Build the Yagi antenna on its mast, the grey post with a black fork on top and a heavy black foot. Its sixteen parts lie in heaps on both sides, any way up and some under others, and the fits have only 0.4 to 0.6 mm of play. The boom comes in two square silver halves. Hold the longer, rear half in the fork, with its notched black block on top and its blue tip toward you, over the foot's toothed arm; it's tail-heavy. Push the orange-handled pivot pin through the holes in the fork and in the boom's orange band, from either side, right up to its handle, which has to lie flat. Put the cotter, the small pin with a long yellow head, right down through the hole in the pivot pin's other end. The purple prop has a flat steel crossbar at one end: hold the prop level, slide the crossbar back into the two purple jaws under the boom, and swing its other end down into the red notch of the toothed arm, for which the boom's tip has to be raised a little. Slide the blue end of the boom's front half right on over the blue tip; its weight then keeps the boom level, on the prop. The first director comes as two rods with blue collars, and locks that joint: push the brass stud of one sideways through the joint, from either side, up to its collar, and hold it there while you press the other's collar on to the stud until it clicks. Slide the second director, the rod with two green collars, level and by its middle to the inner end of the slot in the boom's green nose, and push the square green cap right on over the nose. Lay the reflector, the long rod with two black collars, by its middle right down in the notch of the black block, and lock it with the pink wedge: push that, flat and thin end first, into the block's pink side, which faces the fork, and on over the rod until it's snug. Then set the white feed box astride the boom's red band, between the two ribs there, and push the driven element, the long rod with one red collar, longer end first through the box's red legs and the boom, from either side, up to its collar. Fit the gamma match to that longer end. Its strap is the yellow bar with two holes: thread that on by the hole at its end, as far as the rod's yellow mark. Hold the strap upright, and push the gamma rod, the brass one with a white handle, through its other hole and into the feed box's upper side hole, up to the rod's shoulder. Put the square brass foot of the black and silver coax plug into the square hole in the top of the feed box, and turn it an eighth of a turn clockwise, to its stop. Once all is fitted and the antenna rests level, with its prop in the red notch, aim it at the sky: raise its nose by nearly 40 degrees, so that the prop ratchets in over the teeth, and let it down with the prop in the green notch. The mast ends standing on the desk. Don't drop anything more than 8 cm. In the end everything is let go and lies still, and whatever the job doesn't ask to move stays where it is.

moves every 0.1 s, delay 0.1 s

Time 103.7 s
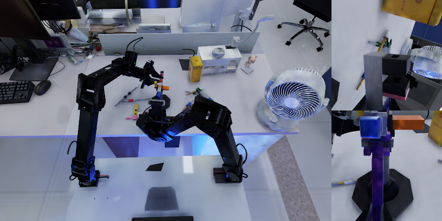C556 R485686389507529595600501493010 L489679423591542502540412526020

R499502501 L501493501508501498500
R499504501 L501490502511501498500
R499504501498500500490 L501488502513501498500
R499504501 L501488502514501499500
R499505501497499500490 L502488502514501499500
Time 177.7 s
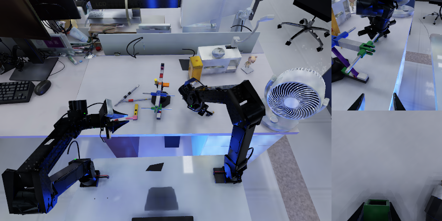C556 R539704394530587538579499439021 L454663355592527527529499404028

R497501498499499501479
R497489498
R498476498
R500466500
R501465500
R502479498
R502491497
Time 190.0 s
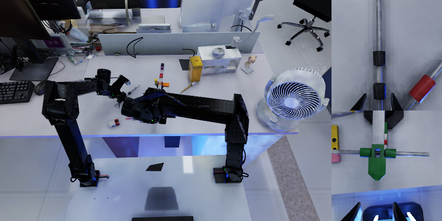C556 R483664359504587550600501491031 L435703413532586540578500437024

L502503504501499499476
L500499503501499499488
L500500502501499499488
L500500502500499499488
L500487501
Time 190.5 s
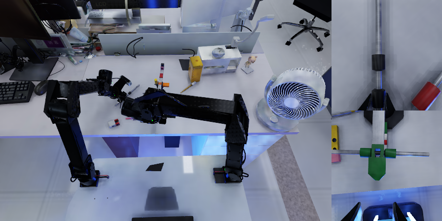C556 R483664359504587550600501491031 L435704414532586540578500438012

L500475500
L500465499
L500464499
L500479497
L500492497
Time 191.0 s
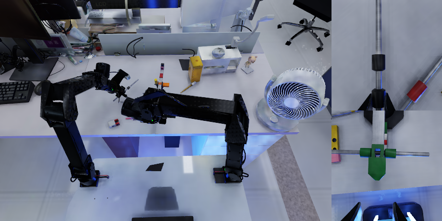C556 R483664359504587550600501491031 L435692415532585541578500438012

L500499498
L500498499
L500498500
L500498500
L500498500
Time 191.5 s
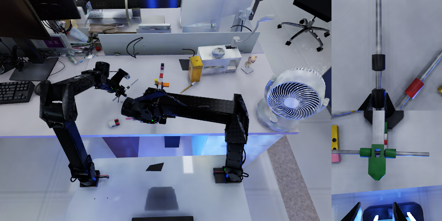C556 R483664359504587550600501491031 L435692414532586540578499438012

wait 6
L508489508504505502490
L515479516507510503490
L524468523510516505490
L528467523511519507490
L531465520512520508490
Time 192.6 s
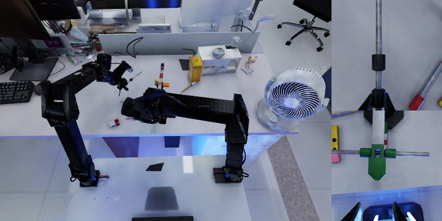C556 R483664359504587550600501491031 L442679423536582545568511427012

L532464518512521508490
L534465516513521509490
L536466514514522509490
L541477514516524510490
L545487514518525511490
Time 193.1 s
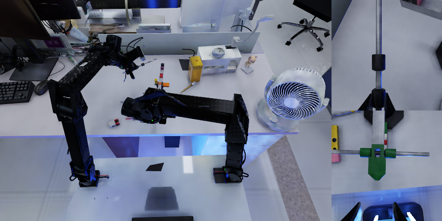C556 R483664359504587550600501491031 L457662432542575550541533415012

L548498512519525511490
L549499513521525510490
L545498513521522509490
L540498511519519508490
L524506507513511505490
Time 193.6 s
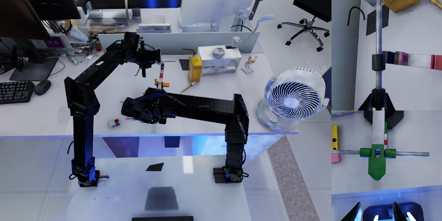C556 R483664359504587550600501491031 L479659437552568552502559419012

L511515505508505503490
L502513505504501502490
L501504504
L501500504
L501501503
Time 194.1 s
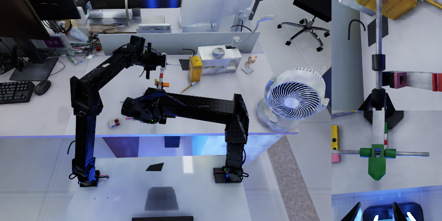C556 R483664359504587550600501491031 L484662438554566553494566425012

L501501502
L501501502
L500502502
L500502501
L500502500
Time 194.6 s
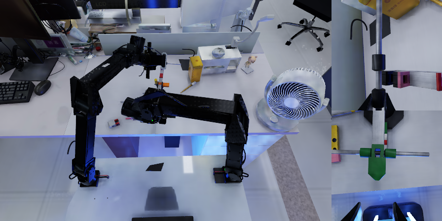C556 R483664359504587550600501491031 L484662438553565554494567426012

hold
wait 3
L499502501
L499504501
L499504501
L499503500
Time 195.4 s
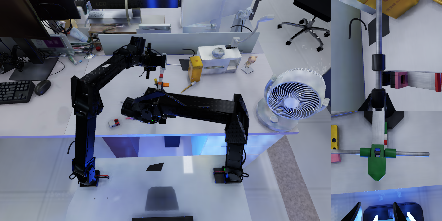C556 R483664359504587550600501491031 L484664438553565554493566426012

L500502500
hold
L499499501
L499500500
hold
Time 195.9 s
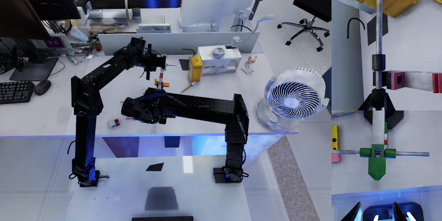C556 R483664359504587550600501491031 L484665438553565554493567426012

L500500500
L500499501
L500500501
L500501500
L500503500
L499504500
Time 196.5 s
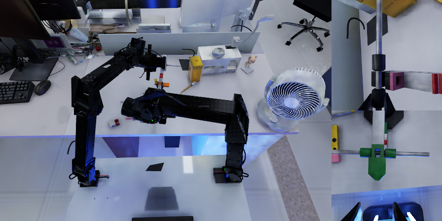C556 R483664359504587550600501491031 L484666438553565554493567426012

L499503500
L500502500
hold
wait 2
L500502500
L500504500
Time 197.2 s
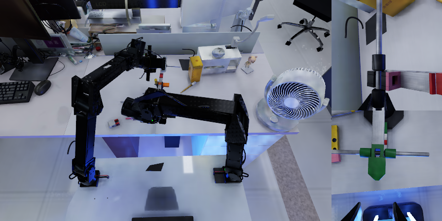C556 R483664359504587550600501491031 L484667439553565554494567426012

L500506499
L500506500
L500506500
L500506500
L500504500
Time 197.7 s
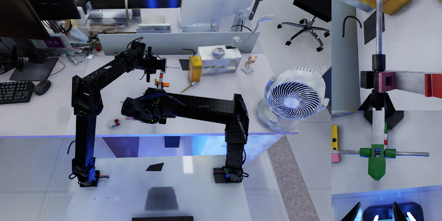C556 R483664359504587550600501491031 L484669438553565554494567426012

hold
hold
hold
L500500499500501499516
L500500499500501499516
L500500500500500500513
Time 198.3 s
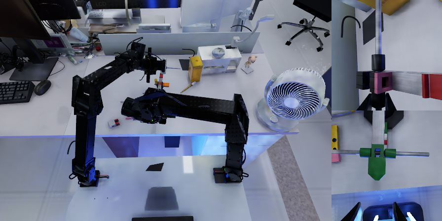C556 R483664359504587550600501491031 L484670438554565554493567426025

hold
hold
hold
hold
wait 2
L493493493
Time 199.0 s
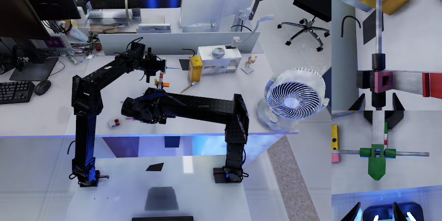C556 R483664359504587550600501491031 L483670439553565554494567426027

L487486487
L479486482492493496500
L473491482484486493500
L473503481477479490500
L475508481474476489500
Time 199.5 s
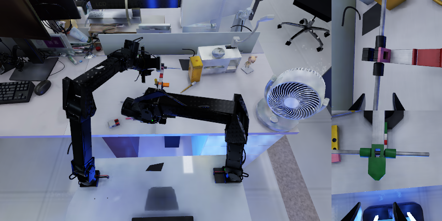C556 R483664359504587550600501491031 L476665433551568553506559419027

L477510481474474489500
L476510482475472489500
L479511481476471490500
L482511481477471490500
L485512481477470491500
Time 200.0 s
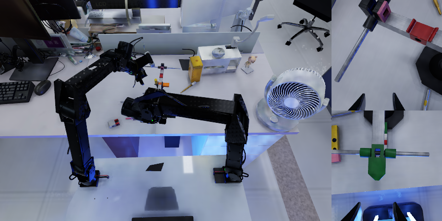C556 R483664359504587550600501491031 L465670424542579545552520417027

L486513481477469492500
L487514480478468493500
L488514479479468493500
L488513479481468494500
L488512479481467495500
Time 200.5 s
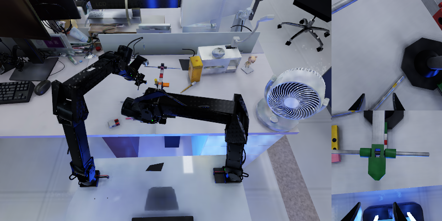C556 R483664359504587550600501491031 L460675415531588536586490450027

L488512479482466495500
L487512478482466496500
L486511478483465497500
L486511478484465498500
L486510477485464499500
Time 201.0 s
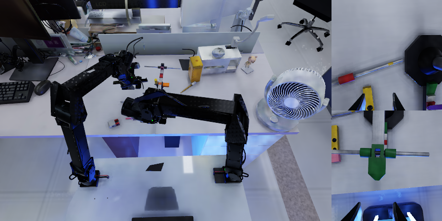C556 R483664359504587550600501491031 L455680406520594527598478503027

L485510477486464499500
L485509477487463500500
L484509476487463501500
L484508476488463503500
L484508476489463503500
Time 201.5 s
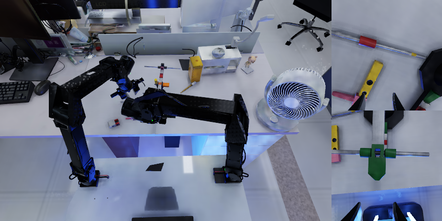C556 R483664359504587550600501491031 L450683397508598517580483557027

L486508476491462504500
L488509476491462505500
L492510476492462506500
L494511475493462507500
L496513475494463508500
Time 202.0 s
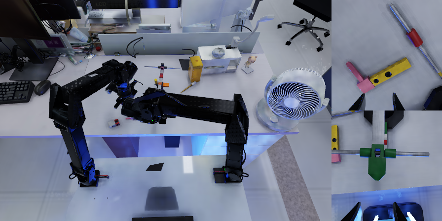C556 R483664359504587550600501491031 L447685387496600508537494593027

L496514476495463509500
L495512478496467508500
L495510481497471508500
L494506487498482506500
L494504492498492505500
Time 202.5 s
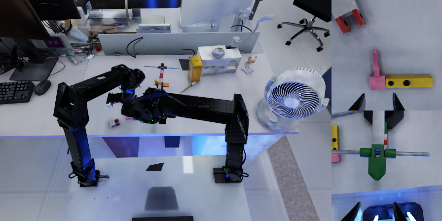C556 R483664359504587550600501491031 L449689380486599500493499600027

L494502494498498504500
L494502495498499503500
L494503495498499503500
L495502495498500503500
L496502496
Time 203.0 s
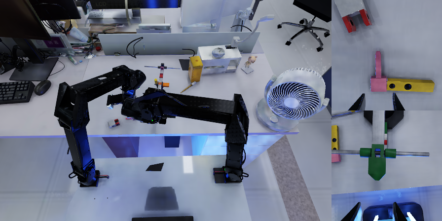C556 R483664359504587550600501491031 L448689380484599500491499600027

L497502498
L498501499
hold
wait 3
L499513499
L497526499
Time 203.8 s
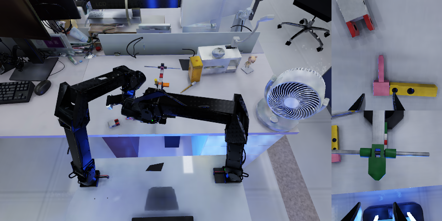C556 R483664359504587550600501491031 L447691378482598498492500600027

L498530501
L498528505
L498522505
L498518504
L500509504501500499473
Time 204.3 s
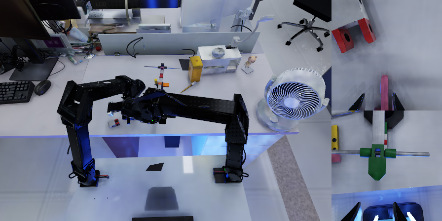C556 R483664359504587550600501491031 L445703378482598498491501600027

L501503503501500500473
L501500503501500500486
L501499503501500500493
L501499502501500499493
L501499502501500499493
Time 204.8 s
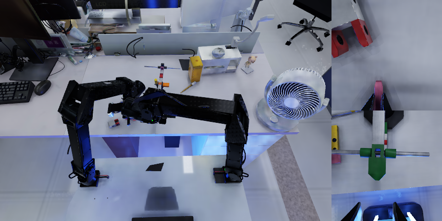C556 R483664359504587550600501491031 L445704378482598498491500600007

L501487501
L500475501
L500465500
L499465497
L499479496
L499491496
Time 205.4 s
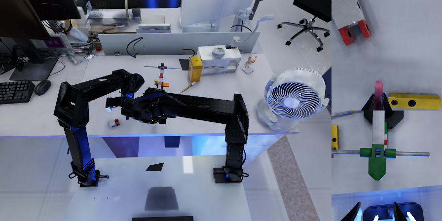C556 R483664359504587550600501491031 L445692379482598500491499600007

L499498497
L500498499
hold
hold
hold
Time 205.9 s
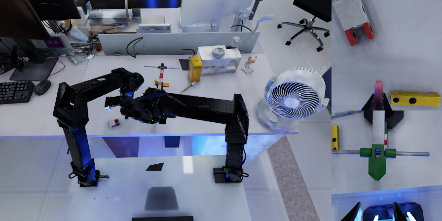C556 R483664359504587550600501491031 L445692379482598499491500600007

hold
R503497504500500509500 L510487505502503493493
R505493508500501518500 L520474510504506487493
R504488512499503528500 L530460515507510480493
R502487513498503533500 L534454517509513477493
R501487513497503535506 L537457518512516475493
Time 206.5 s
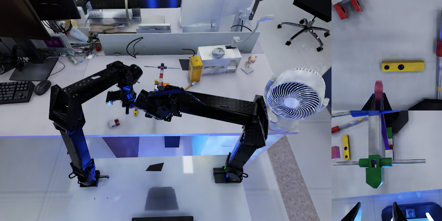C556 R487661363481585549595529486031 L454679384504600508500492600007

R500485514498502536506 L540462519515518474493
R499484513499502537506 L541465520517520474493
R498482513500502537500 L540464521519521474493
R498480514500502537500 L537461518522521476493
R499478515500502537500 L534458515523521477493
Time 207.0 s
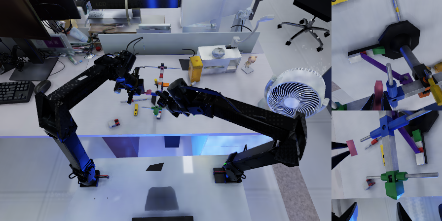C556 R491655369442565549565573479038 L471663392545586525519463591007

R500477514500502538500 L531454511525521478493
R501476514501501538500 L528453509526521479493
R503475512501501537500 L525456505528521481493
R505473511502500537500 L522460502529521482493
R505473510502500535500 L518473499529520484493
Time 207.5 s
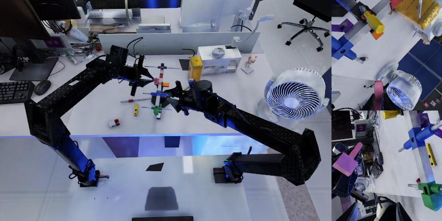C556 R494648376420528554515595474038 L482645395576556533527427562007

R505474508502500533500 L515482496528519485493
R504477506502500528500 L510488494525515488493
R504481504502499523500 L507488493522513489493
R502485501502498514500 L505489497515508493493
R500490499502498507500 L503491500509504496493
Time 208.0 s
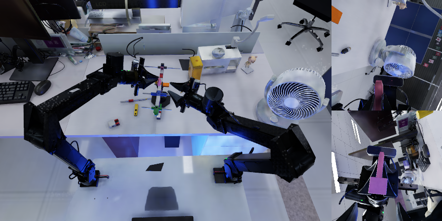C556 R497641381417497556478594473038 L486642392589534529525409532007

R498495498501498502500 L502493501505502498493
R498498498 L501494500504501498493
R498499497 L501495500504501498493
R498498497 L501495501504501498493
R498498498 L501496501503501498493
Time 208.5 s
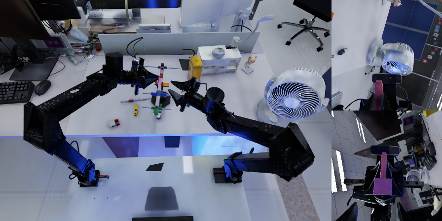C556 R497640380417495556477593473038 L486641392590532530524407529007

R499498499 L501497500
hold
hold
hold
R495500503
R490499506
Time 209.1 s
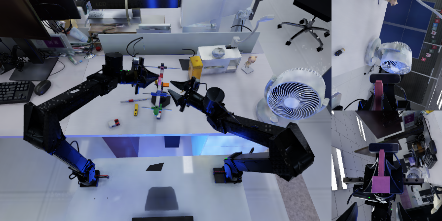C556 R496640380416495554477593473038 L487641392590531530523406527007

R487498509
R488497510501501499500
R490497509
R492498508
R496501506
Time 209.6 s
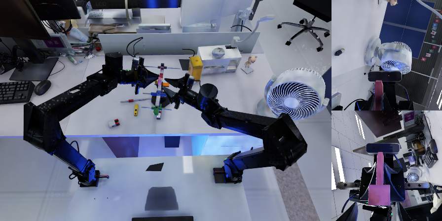C556 R490639383416495554477594473038 L487641392590531530523406527007

R496500505
R495499505
R495498505
R495499505
R495498506
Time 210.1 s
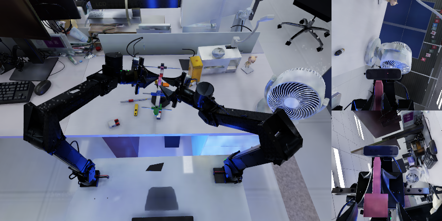C556 R487639385416496554478594473038 L487640392591531530523406527007

R495498505
R498498504501501500461
R500499502501500500461
R500499501501500500475
R500500501501500500477
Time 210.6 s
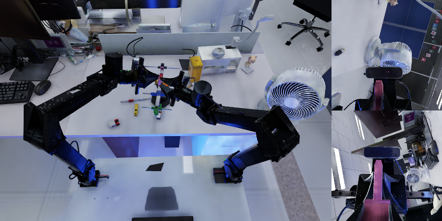C556 R486639386416495554477594473023 L486641393590531530523406527007

R501500501501501500477
R501500501501501500477
hold
hold
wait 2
L500500500499500500515
